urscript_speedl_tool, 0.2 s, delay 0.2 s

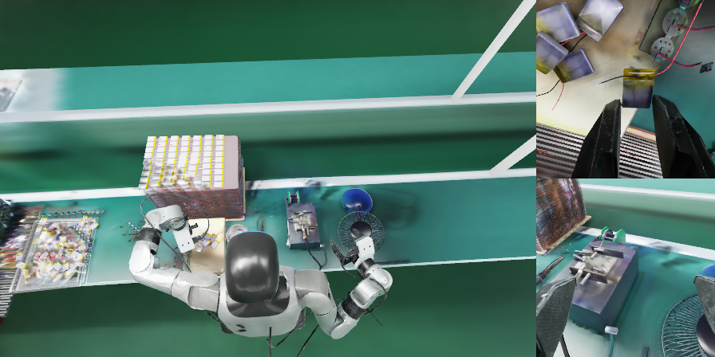R 247 892 300, -43 27 86, 90 5 44, 82. L -293 997 341, 0 100 -2, -91 -1 -42, 19. Camera 1073, 0 86 50, 100 0 0

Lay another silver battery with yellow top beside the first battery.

speedl(in_tool([0.000, 0.000, 0.000, 0.00, 0.00, 0.00]), a=5) # right
rq_move(0) # right
speedl(in_tool([0.000, 0.001, -0.003, -0.01, 0.00, -0.01]), a=5) # left
rq_move(231) # left
